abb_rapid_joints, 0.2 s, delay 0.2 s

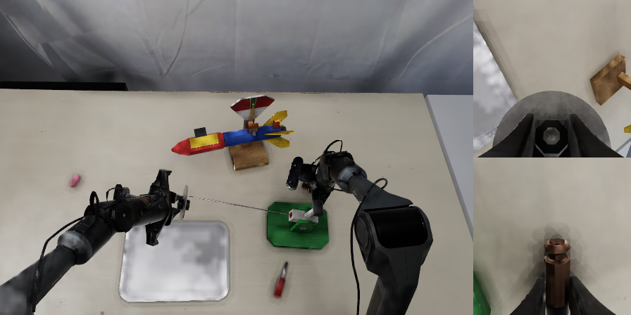R joints 6 120 -69 -4 35 -66, 402 -271 18, 20 -6 -98, 94 -25 21, 17. L joints -26 88 -46 -36 22 -69, 310 99 131, 44 -41 -80, 82 -19 55, 23. Camera -4 -3 926, 48 -5 -88, -2 -100 4
T_ROB_R: MoveAbsJ [5.7,120.2,-68.9,-4.1,34.5,-66.3], vmax, fine, tool0;
T_ROB_R: g_MoveTo 16.6;
T_ROB_L: MoveAbsJ [-25.6,87.6,-46.1,-35.5,22.2,-69.2], vmax, fine, tool0;
T_ROB_L: g_MoveTo 23.5;

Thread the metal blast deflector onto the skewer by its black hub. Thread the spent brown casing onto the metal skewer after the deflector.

T_ROB_R: g_MoveTo 0.0;
T_ROB_L: MoveAbsJ [-25.6,87.2,-46.1,-35.2,21.9,-69.7], vmax, fine, tool0;
T_ROB_L: g_MoveTo 0.0;
